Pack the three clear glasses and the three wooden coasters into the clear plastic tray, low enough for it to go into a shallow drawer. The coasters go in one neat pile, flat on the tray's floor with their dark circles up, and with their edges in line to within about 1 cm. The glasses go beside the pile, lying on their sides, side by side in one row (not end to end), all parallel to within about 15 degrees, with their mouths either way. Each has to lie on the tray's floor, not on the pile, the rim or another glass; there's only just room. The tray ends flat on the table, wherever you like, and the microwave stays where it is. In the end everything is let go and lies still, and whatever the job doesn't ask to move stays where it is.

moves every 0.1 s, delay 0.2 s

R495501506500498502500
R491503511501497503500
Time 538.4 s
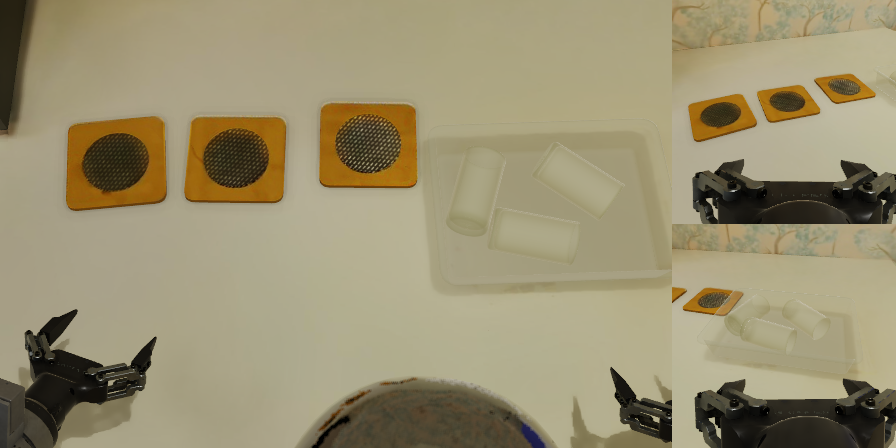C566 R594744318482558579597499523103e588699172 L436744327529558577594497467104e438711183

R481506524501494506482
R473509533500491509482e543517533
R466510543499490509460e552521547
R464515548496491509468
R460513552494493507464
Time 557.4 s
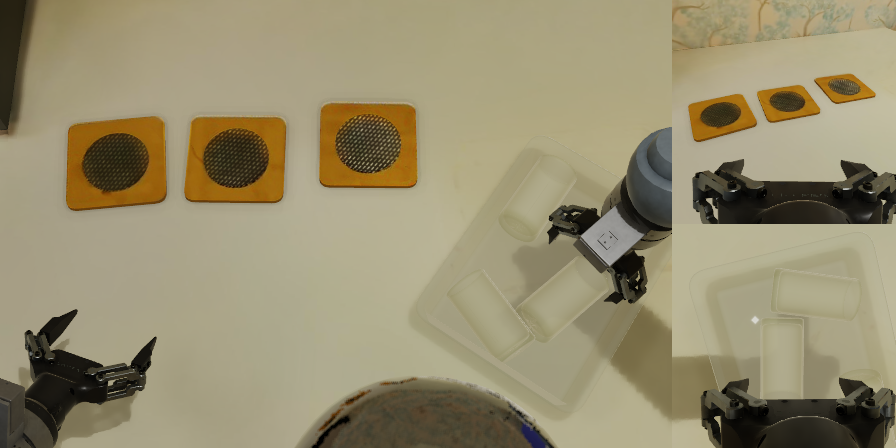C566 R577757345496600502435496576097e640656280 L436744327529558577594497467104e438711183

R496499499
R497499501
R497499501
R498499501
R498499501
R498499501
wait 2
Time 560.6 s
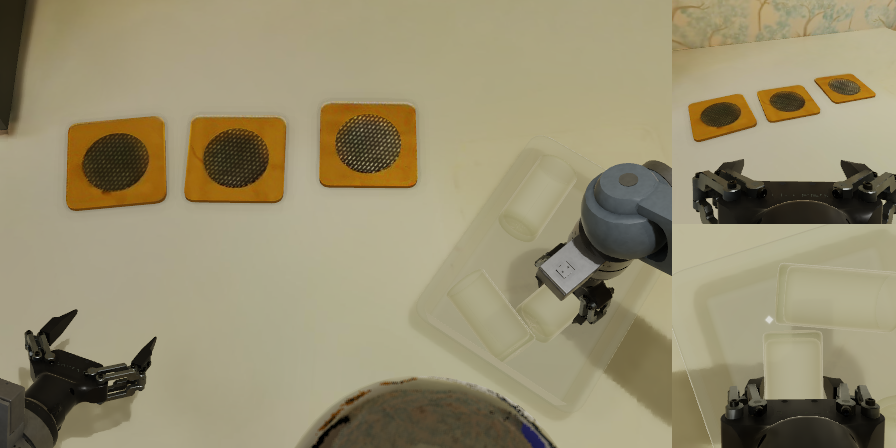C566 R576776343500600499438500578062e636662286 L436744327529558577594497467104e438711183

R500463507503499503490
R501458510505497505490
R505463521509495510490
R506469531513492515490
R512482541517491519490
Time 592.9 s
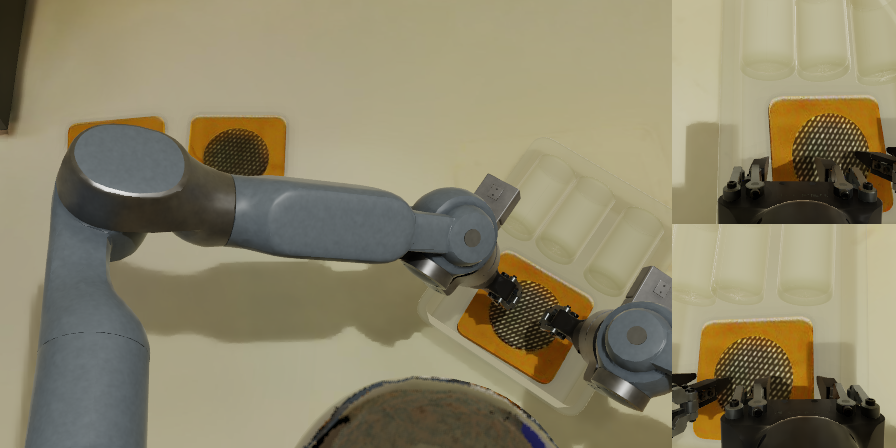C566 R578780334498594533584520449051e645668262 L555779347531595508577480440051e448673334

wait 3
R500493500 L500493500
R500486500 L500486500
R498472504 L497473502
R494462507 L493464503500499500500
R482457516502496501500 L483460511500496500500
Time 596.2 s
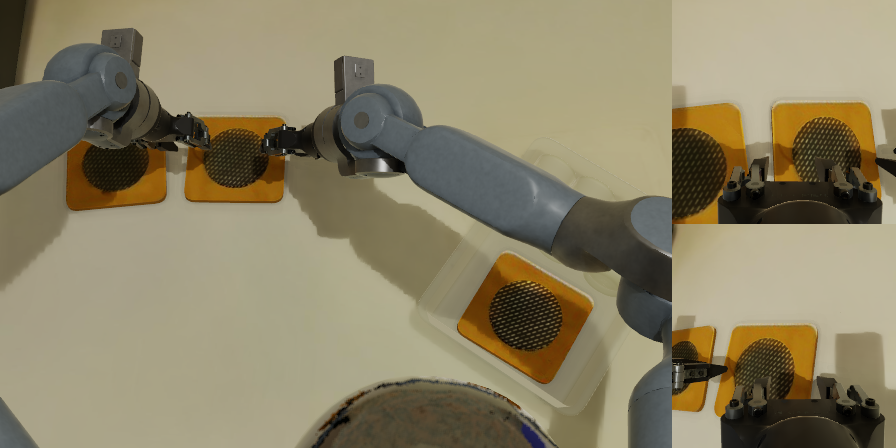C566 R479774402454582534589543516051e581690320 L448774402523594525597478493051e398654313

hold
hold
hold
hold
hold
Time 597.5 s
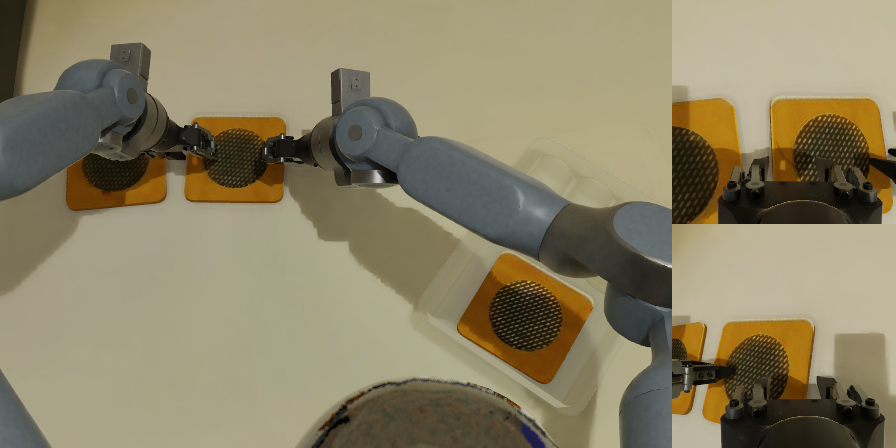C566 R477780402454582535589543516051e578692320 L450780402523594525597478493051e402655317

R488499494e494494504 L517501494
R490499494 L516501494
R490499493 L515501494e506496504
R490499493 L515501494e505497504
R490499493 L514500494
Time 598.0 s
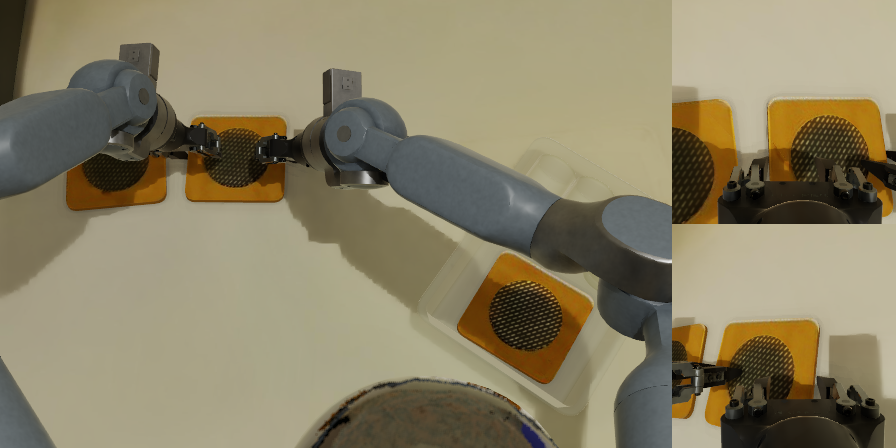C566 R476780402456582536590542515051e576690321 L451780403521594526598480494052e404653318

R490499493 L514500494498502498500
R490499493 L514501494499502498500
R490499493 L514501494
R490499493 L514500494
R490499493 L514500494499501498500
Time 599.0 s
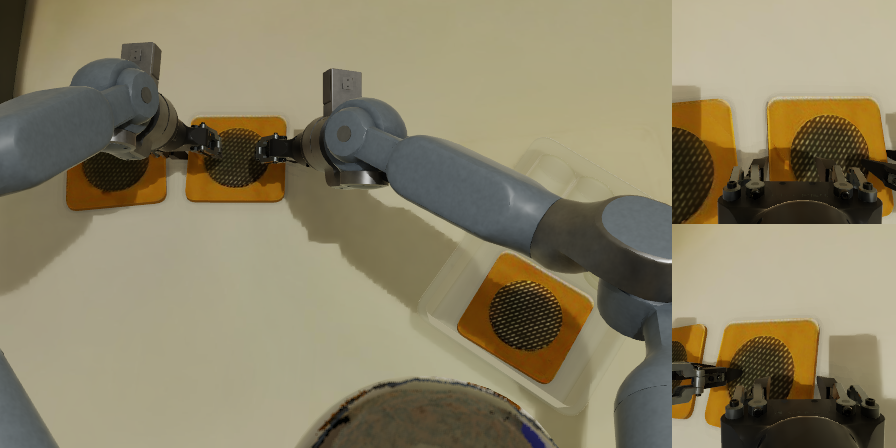C566 R476780402456582536590541515051e576690321 L451780402520595525598481494053e405652319

R490499493 L514500494499501498500
R491494493499497502500 L516495496499500497500
R491488494499496502500 L519489498499498497500
R496480491499497501500 L523481496
R499474488500499501500 L526475494500503498500
R505469482500501502500 L532471489500505498500e501479498
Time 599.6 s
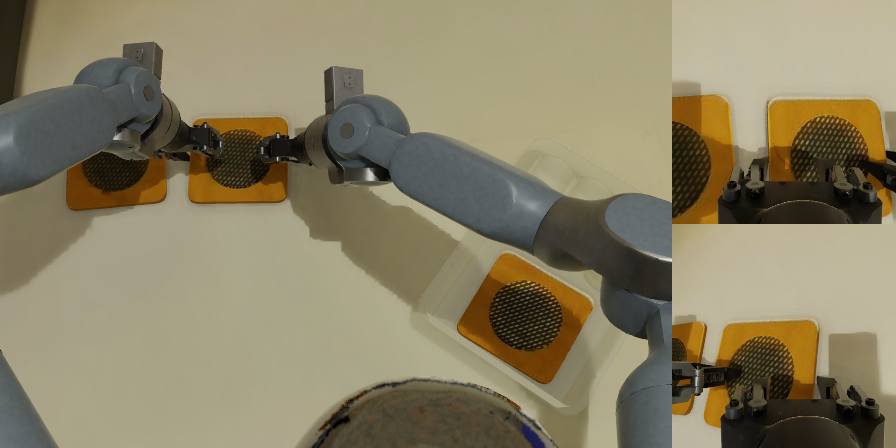C566 R478778401457583534590540516051e579689321 L453778402519595525598481497053e405650319

R510466478500503501500 L537469484500505497500e501477498
R515465475500503501500 L541470480500506498500
R516465473500503501500 L542472478499507498500
R519470473500504500500 L545475476499508498500
R519473473500504500500 L545477476500507498500
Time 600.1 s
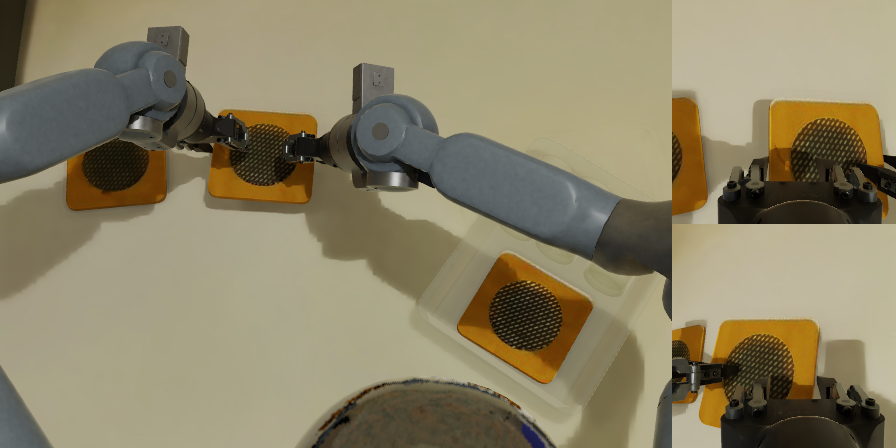C566 R491765393462585537592538508051e594684317 L466764396522595524598480490053e405641318

R522480472500504500500 L548484474500508498500
R525485471500504500500 L550489474499508498500
R526490470500505500500e528505478 L551494472499508498500
R526493470500505500500e527509477 L551497472499508498500
R525495468499505500500 L550498470499508499500
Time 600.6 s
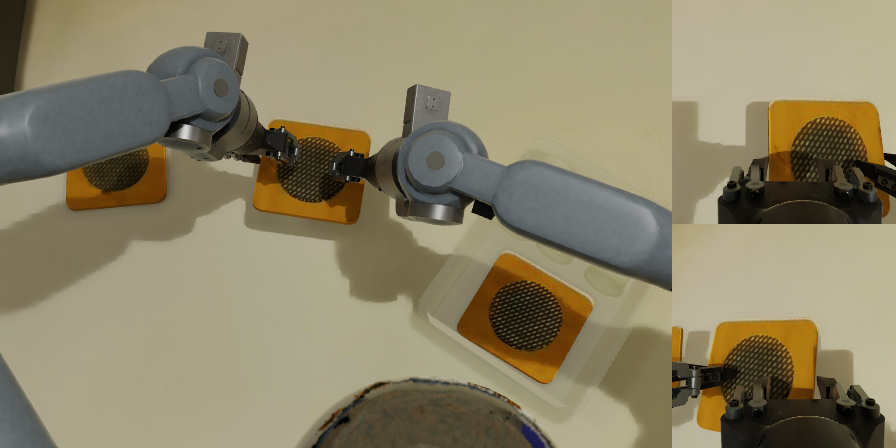C566 R509758382471586542594533496051e610681309 L485757386524595522596481480053e409637319

R526495470499505499500 L551498471499509498500e513509510
R526494470500505500500 L550499470499509498500e513513510
R526495471500505500500e524503473 L551499469499508498500
R528496471499505499500e522504472 L552498468498508498500
R527495472500506500500 L550498469498508498500
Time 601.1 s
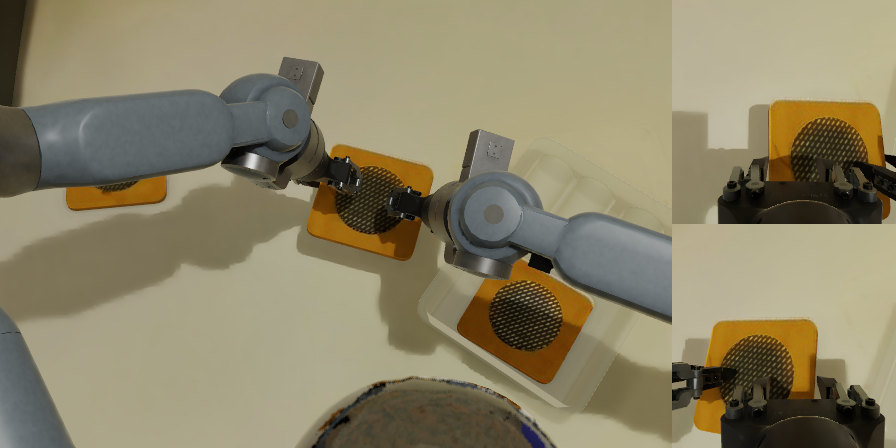C566 R529758368481588543594528483051e624682297 L505757375525595519593482468053e417639325

R527494473500506500500 L550498470499509498500e520514511
R526495472500505499500 L550499468499509498500e520518511
R527495473500505499500 L550499468498508498500
R527495473500505500500 L550498468498508498500
R527496474500506500500 L550498469499508498500e526518510
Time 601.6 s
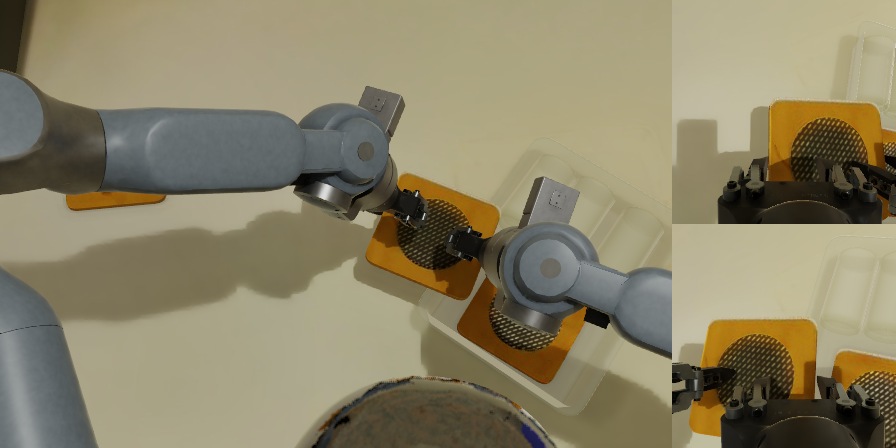C566 R549759354492590543592523469051e635679282 L526758364527595516589482458053e428644330

R527497475500506499500 L550499469499508498500e525524509
R527499475499505499500 L550502468498508498500
R527500476500505500500e513491466 L550503468498508498500
R522501479500504500500e510493469 L544503471498507498500e526525505
R516501483500503500500 L538502474498506498500e520529503
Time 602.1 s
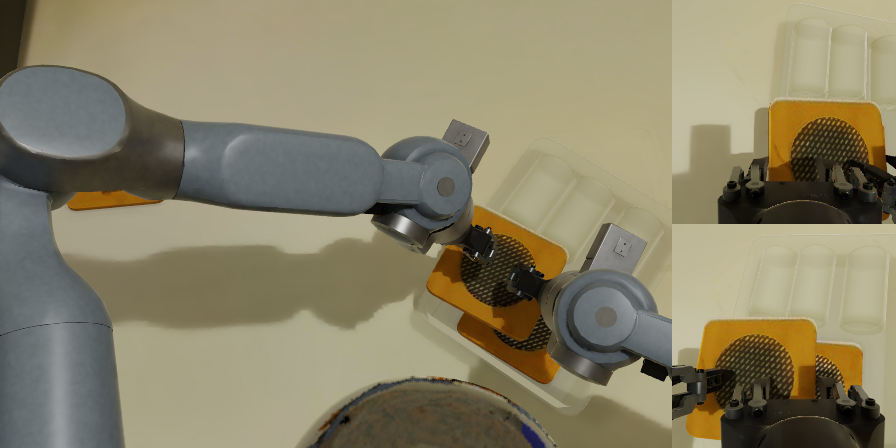C566 R569760340502591541588518456051e643674267 L548759353528595513583483447053e442651334

R508498491501502501500 L529502479498504498500
R503497495 L522500483498504498500
R495496500502499502500 L515499487498503498500
R492496502 L511498488498502498500e501510500
R491496503 L509497489498502498500e499509500
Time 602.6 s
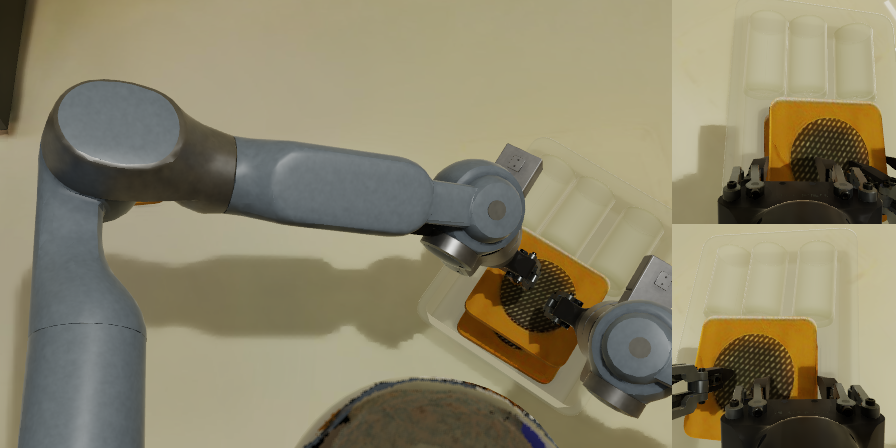C566 R577762334506591540586516451051e646670257 L557761348529595511581483443053e450657336

R490495503502498502500 L509497489498502498500
R490495503502498502500 L509497489499502498500
R490495503502499502500 L508497489499501498500
R490495503502499502500 L508497488498502498500
R490496503501498502500 L508498488498502498500
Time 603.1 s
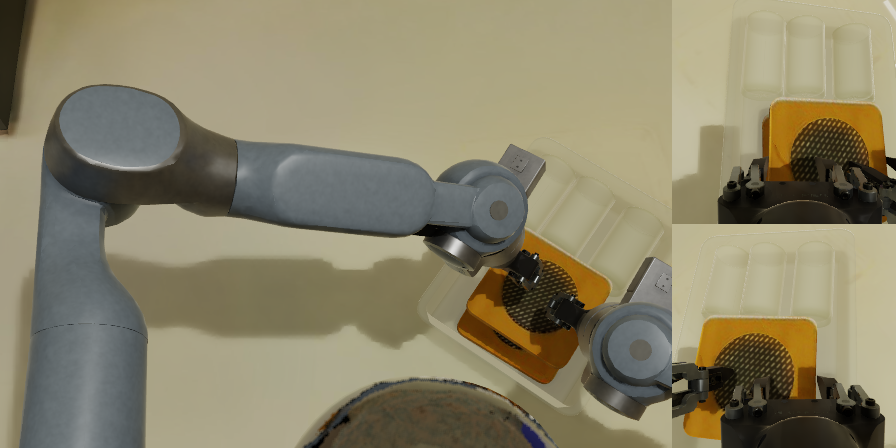C566 R577762334506591540585516450052e646670257 L557760348528595512581483443053e450659336

R490496503501498502500 L508498489498502498500
R491495504502498502500 L509497489498502498500
R491495505502498502500 L509497489498502498500
R491495505502498502500 L508497489498502498500
R491499505502498502500 L508502489498501498500
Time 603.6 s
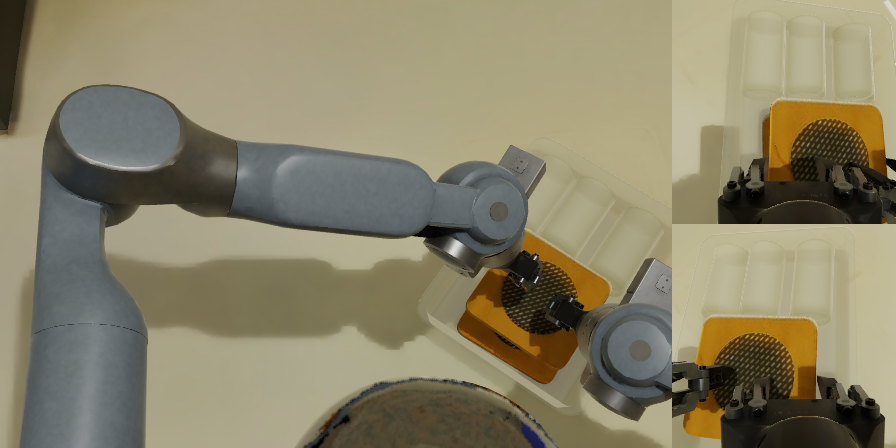C566 R577762334506592540585516451052e646671257 L557761348528595512580483443053e450660336

R491504505502498502500 L508507489498501498500
R490515504502498502500 L507518488498501498500
R489523503502498502500 L507527488498501498500e500529497
R489527502501497502500 L506531486497501498500e500533496
R489527503501497502500 L506530487497500498500
R490517505501498502500 L507519489498501498500
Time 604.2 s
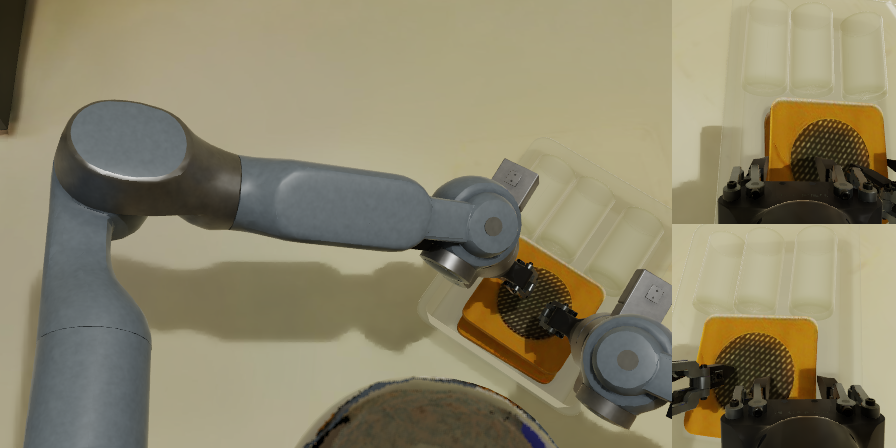C566 R577772333505591540586516452052e645673258 L557771348528595512581483444053e450666335

R490508504 L507510488498501498500
R491502505502498502500 L508503489498501498500
R491500504502498502500 L508503489498502498500
R497500501 L504501495498502498500e496508498
R502501499 L500500500e493507498
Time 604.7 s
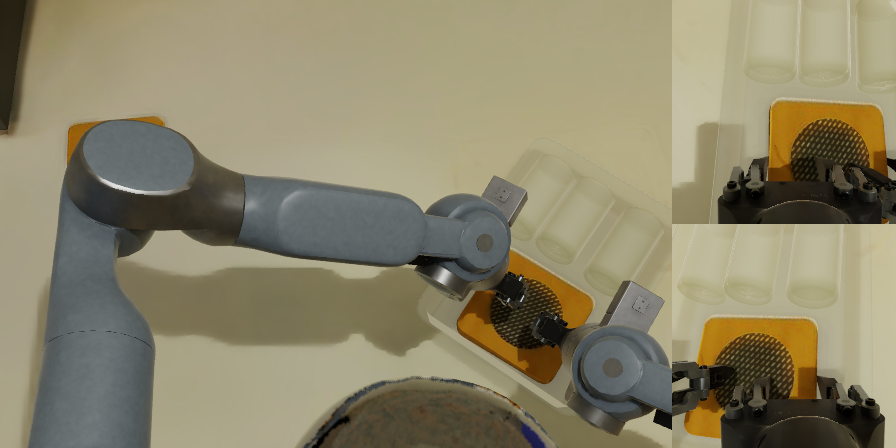C566 R577778333505591540587516453052e644676259 L556778347529595512581482445053e450672334

R504499498e503498489 L499498501
R504499496e502499490 L497498502
R503499497 L498499501
R501499498
hold
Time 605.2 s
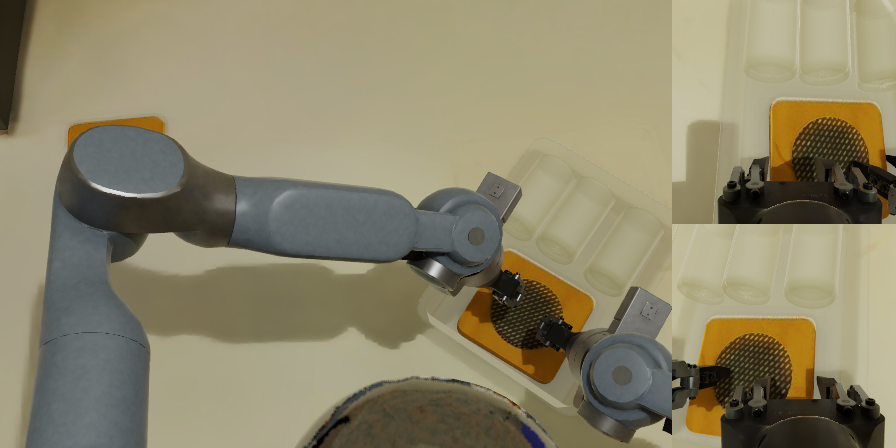C566 R578779333503591542587518454051e645675256 L555778348530595509580480444051e448673334

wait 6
R501494500 L499493500
R501488500 L499486500
R498480503 L495474503
R494474505 L491467504501499500500
R488470510501497501500 L478464509501497500500
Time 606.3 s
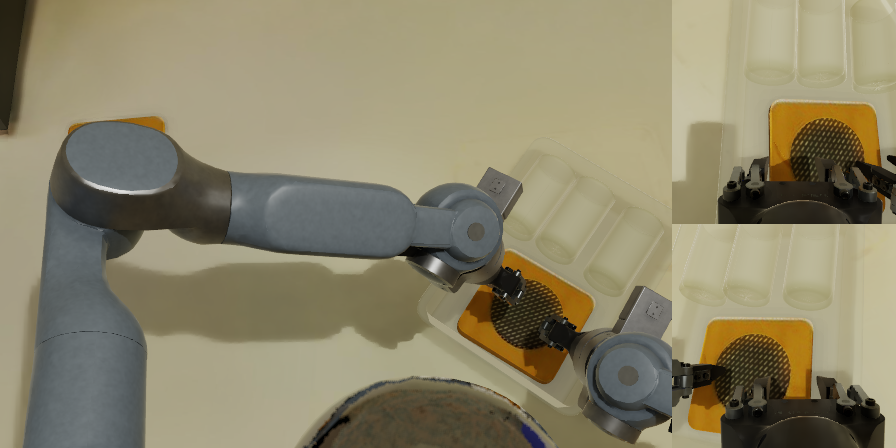C566 R578774332503591541587518454051e645674256 L555772347530595509580480444051e444670334

R484468514501495502500 L468466509501496500500
R478471520501494502500 L453475516501494500500
R471474525502493502500 L447483516501493500500
R464481530502492503500 L441491518501492500500
R463487533501491503500e485524531 L442494516501493500500
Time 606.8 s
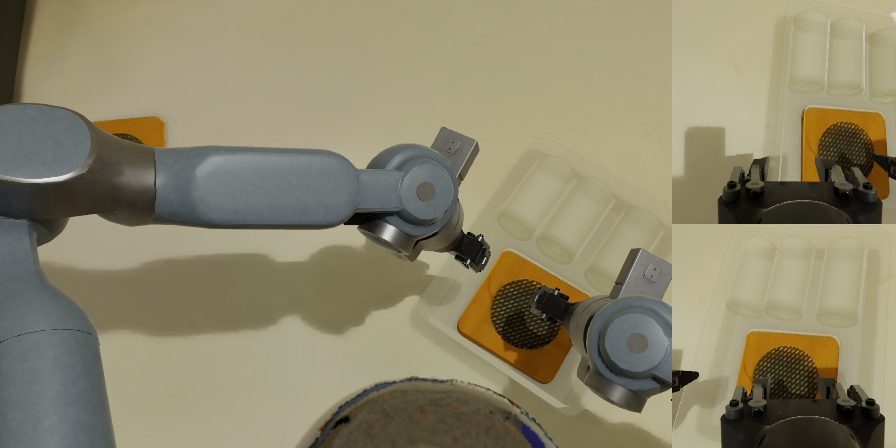C566 R568760340496591542590521462051e644674261 L535757355529595514585481451051e427661330

R461493535501491503500e482527533 L440498517501493500500
R460498535501491503500 L441499518501493500500e456499473
R460500535502491503500 L439501518500493500500
R460499537502491503500 L441501518500493500500
R460500535502491503500 L440501519501492500500
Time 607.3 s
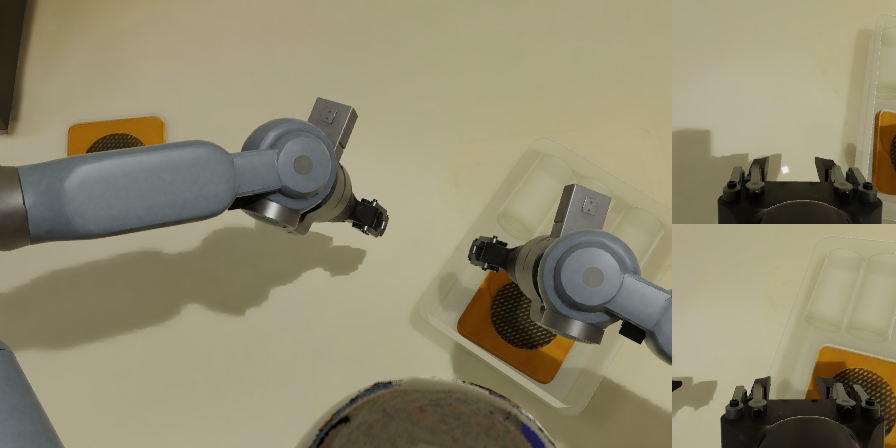C566 R547756356484589543594527479051e635684277 L503756365527594520591482463051e403658317

R460500536502491503500 L440500520502492500500
R460502535502491502500e472518528 L438501521501492500500
R460501536503491503500e470517527 L439501521501492500500
R459502534502491504500 L438501522502492500500
R462502535502492503500 L438501521501492499500
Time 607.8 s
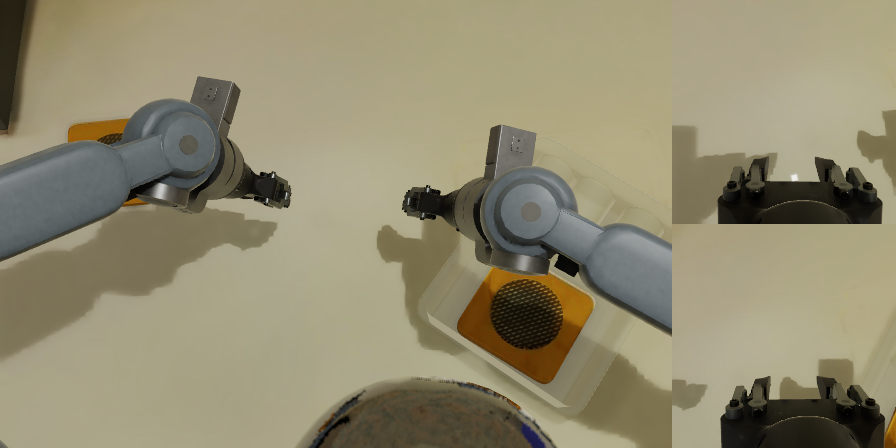C566 R524756374471586542595533499051e621691293 L472756375524594526595482475051e387657301

R461501536503492502500 L437501521501492499500
R461503535503491502500 L436500523502491500500
R461504535503491503500 L437501522502491499500
R463507535503492503500 L437502522501492499500e495484490
R465512532503493502500e469489525 L434506522501492500500e497488494
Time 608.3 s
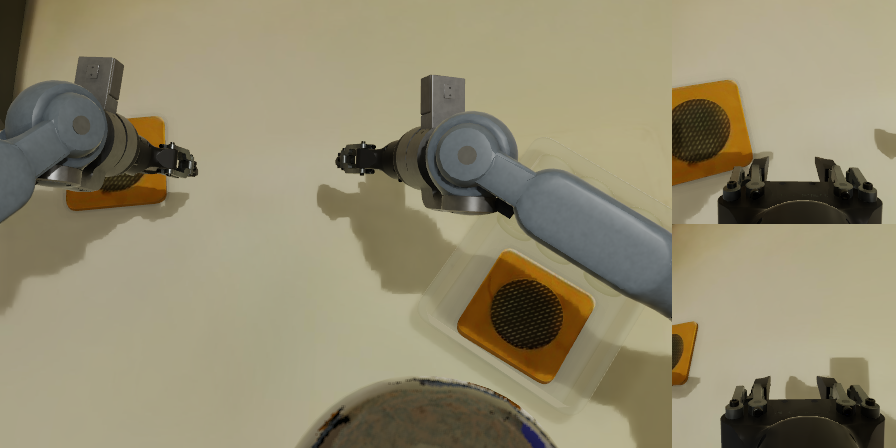C566 R502756391459581541591538517051e606694306 L441756386523592532597480487051e379656290

R468515530503493502500e470486524 L434508523502491500500
R476518527503495501500 L438515520502491500500
R482522522502496500500 L443520517501492500500
R486524514501497500500e479494511 L457525512500494500500
R491524510501498500500e484493510 L467527510501496500500
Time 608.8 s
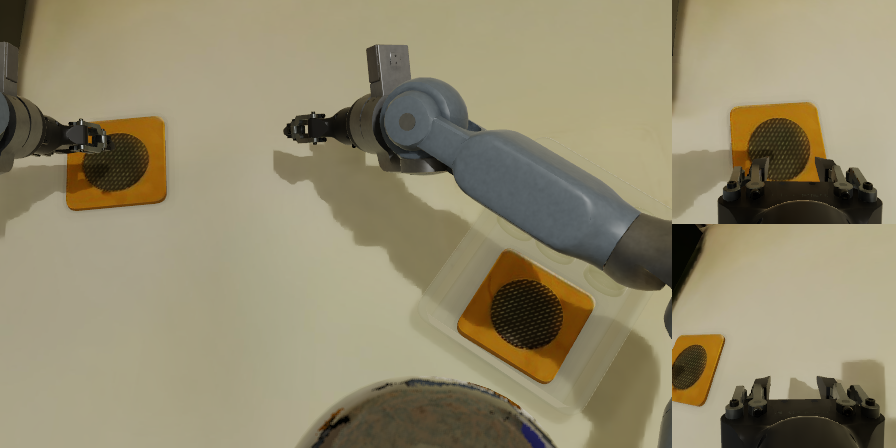C566 R486763404450577540586540531051e592691315 L411761395520591537598479499051e378654288

R498520508 L482527505
R500517504 L489526501e508501514
R500513502 L498518500e507497513
R499510500e496494504 L498511500
R499505500e498492504 L498504502
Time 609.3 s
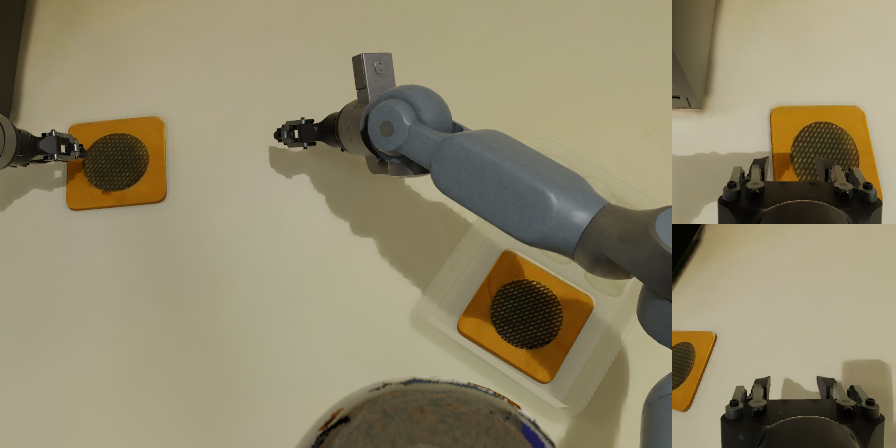C566 R484773407449577539586540533051e586691318 L403774397519591538598479502051e381656292

L500502501
R498499501
R498500501
R498499501
hold
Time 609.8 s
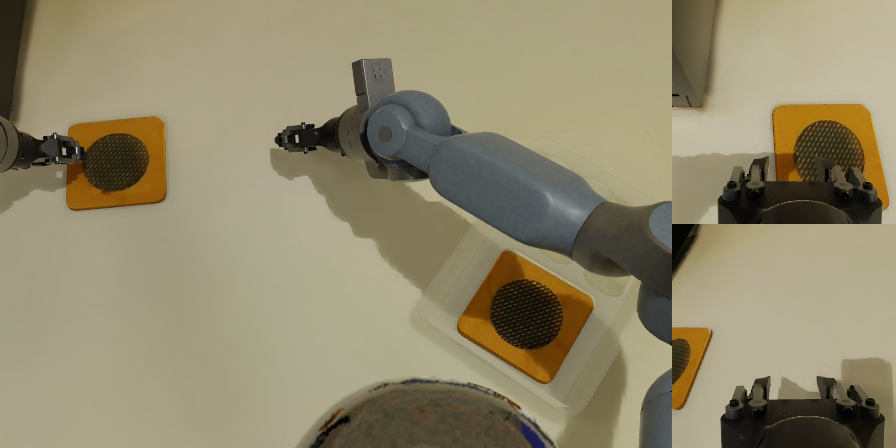C566 R483774407449577539586540533051e585690319 L403774398519591538598479502051e382656294

hold
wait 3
L502511499
L504522499500499500500
L505518498
L503507499
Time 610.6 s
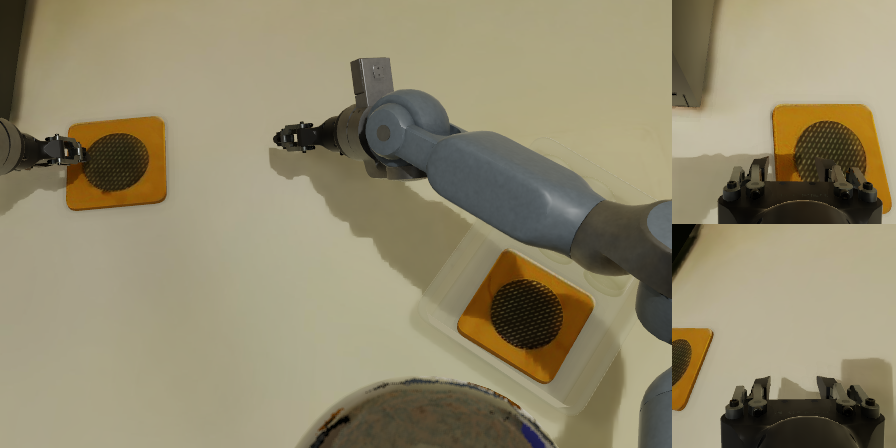C566 R483774407449577539586540533051e585689319 L404779398519590539598479503051e382657295

L504501501
L508501501
L518501501e506494508
L526500501e507494510
L531500501
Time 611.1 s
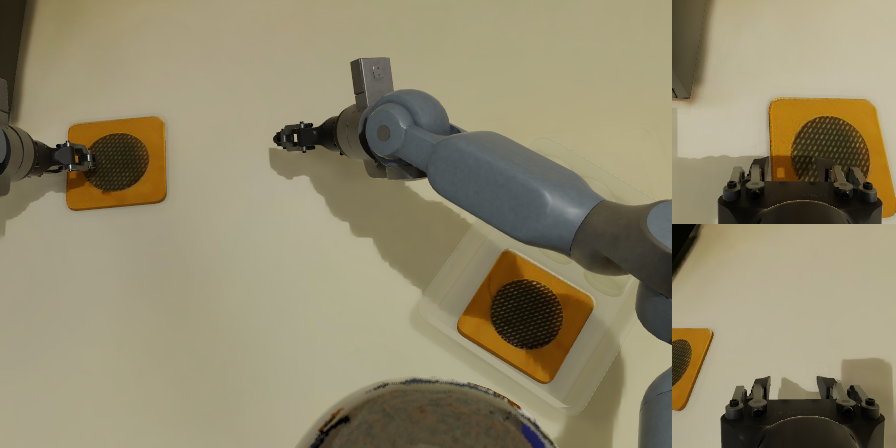C566 R483774407449577539586540533051e585689319 L407780399518590539598479504051e384658297

L532501501
L534501501
L534501501
L533501501
L532501501
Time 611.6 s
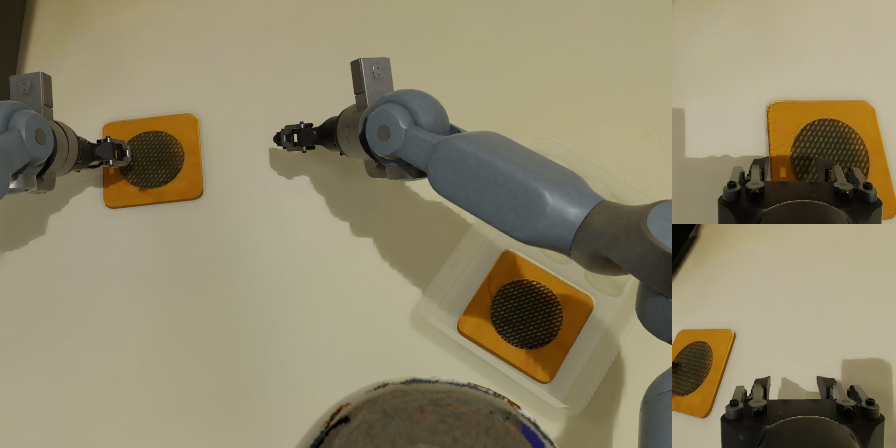C566 R483774407449577539586540533051e585689319 L422780401518591539598479504052e387657302

L532501501
L532501501
L533501500
L532501500
L532501501
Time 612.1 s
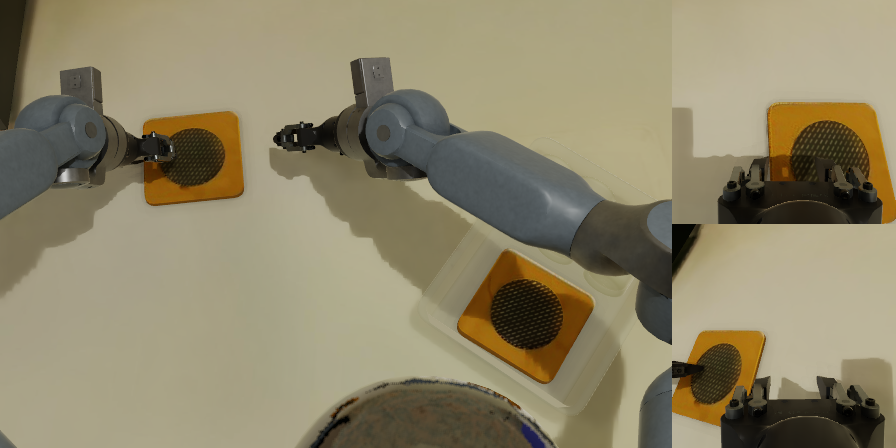C566 R483774407449577539586540533051e585689319 L437780403517590539598480504052e392658307

L530501501
L520501499
L515501499
L514500500
L516500500
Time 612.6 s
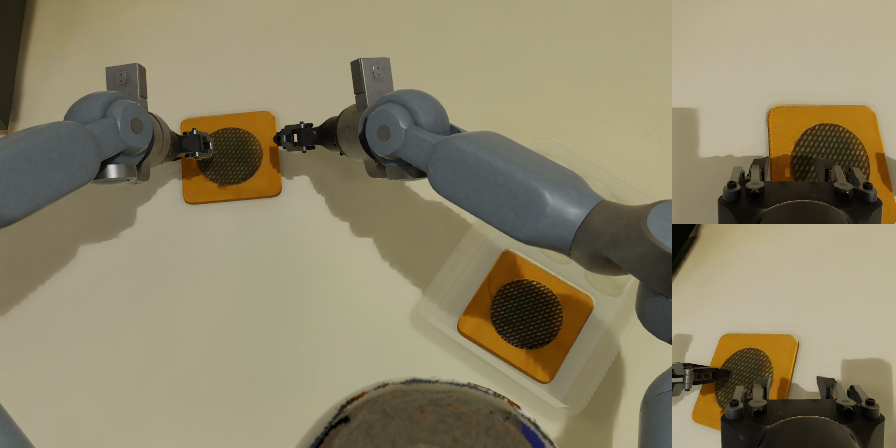C566 R483774407449577539586540533051e585689319 L448780404518590539598479503051e396659312

L513501500
L510500500
L508500499
L507501499
L502498499
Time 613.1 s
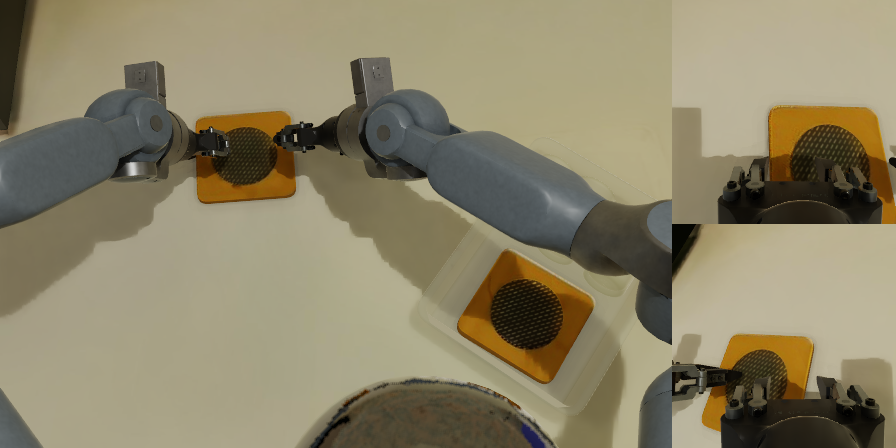C566 R483774407449577539586540533051e585689319 L454780404518591539598479503051e398659314

L497496498
L496496499
L498497500
L500499500
hold
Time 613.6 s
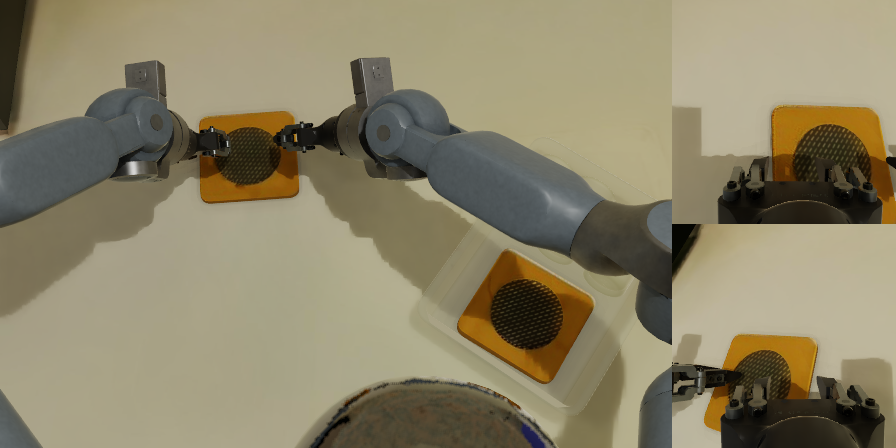C566 R483774407449577539586540533051e585690319 L454780404518591538598479503051e398659313

R500507493 L499500494
R500513487500502500500 L498502488500502500500
R499517487 L500504491
R498516493 L502503498
R498510499 L502502499
R498507499 L501502499
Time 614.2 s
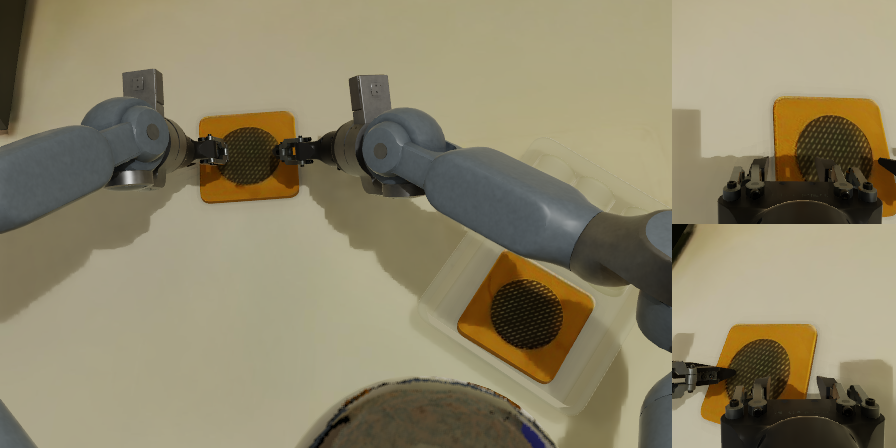C566 R483779404450577540586540531051e585692318 L454780401519591538598479502051e397659312

R495504498e496495504 L505502498
R491502496e495494504 L510502498
R489501493 L515501497
R488499492 L517500495
R489500492 L516501495
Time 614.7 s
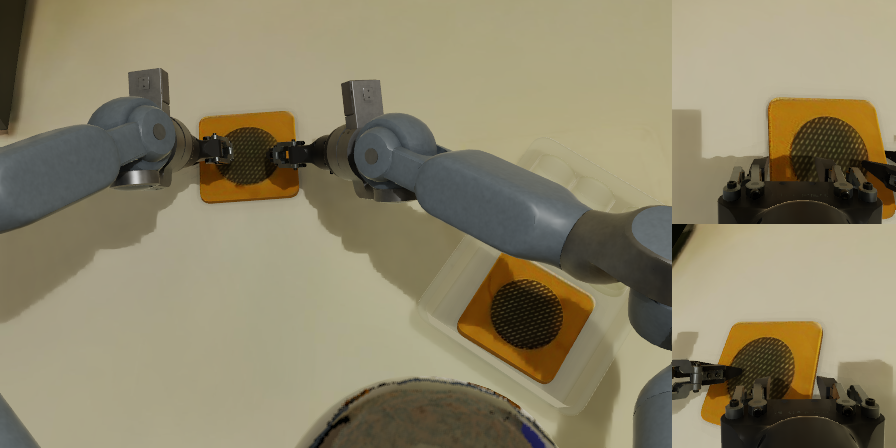C566 R480780404451577541587539531051e583691319 L455780402517591539598480503051e398659313

R490500492 L515501495
R490499492 L514500495499502498500
R490499492 L514500495499502498500
R490500492 L514501495499502498500
R490500492 L514501495499502498500
R490499492 L514500495499502498500
R490499492 L514500495499502498500
R490494493 L516495496499503498500
R491488493499499502500 L519489496499504498500
R496479489499501502500 L523480494500504498500
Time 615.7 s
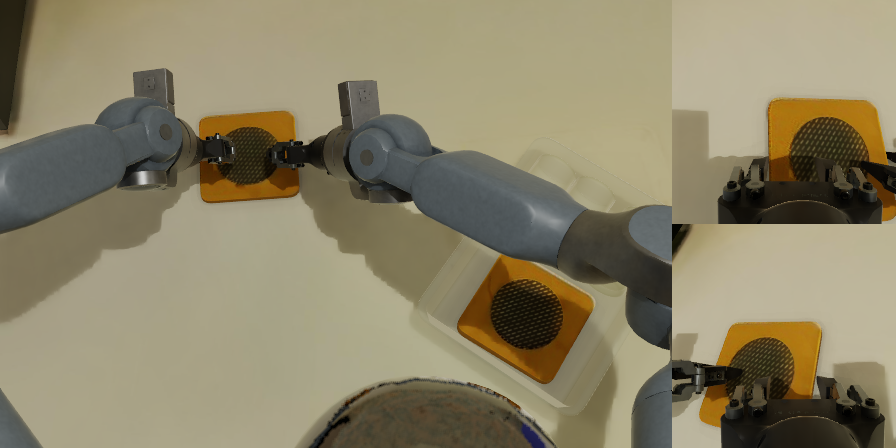C566 R481780404452577542588538530051e584691319 L456780402516591538598481503052e398658314

R500472486500501502500 L526473492500504498500
R506467480500502501500 L532468487500505497500
R512465476500504501500 L538466484500507497500
R515464472500504501500 L542466480500508498500
R517466470500504500500 L543467479500508498500e498493498
